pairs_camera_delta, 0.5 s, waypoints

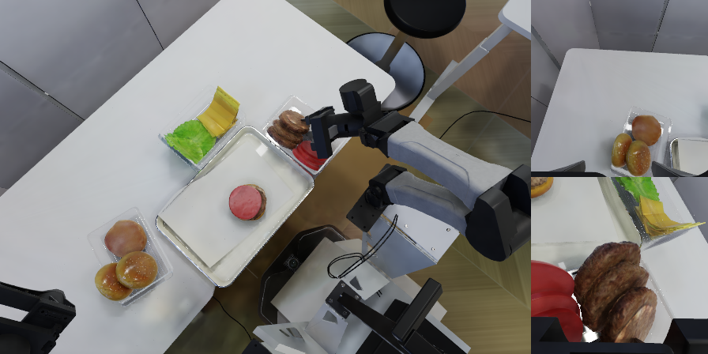R 112 -139 782, -78 -1 63, -25 -91 -32, 35. L -338 210 431, -57 -27 77, 61 -77 18, 74. Camera 765, 0 -23 -97

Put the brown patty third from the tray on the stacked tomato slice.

R: position x=+7 y=-11 z=-19 rotation rx=+0.0 ry=-0.4 rz=-0.2 grip=-19 | L: position x=+0 y=+0 z=+0 rotation rx=-0.1 ry=+0.1 rz=-0.1
